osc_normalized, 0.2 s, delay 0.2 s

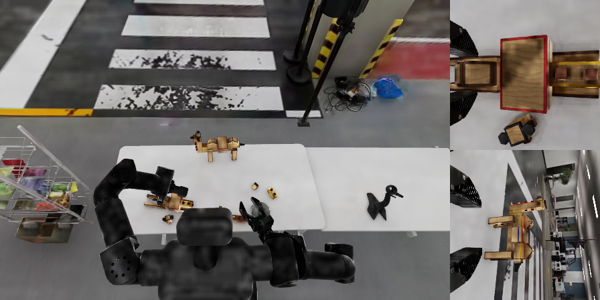R 344 -190 219, 91 37 -17, 36 -93 -8, 54. L 426 284 96, 4 24 -97, -98 19 1, 46. Camera -94 -38 1429, 53 -4 -85, -4 -100 2

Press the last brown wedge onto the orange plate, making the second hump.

[0.193, -0.095, -0.169, 0.007, 0.200, -0.330, -0.15, -0.002, -0.015, 0.121, 0.000, 0.000, 0.000, 0.02]
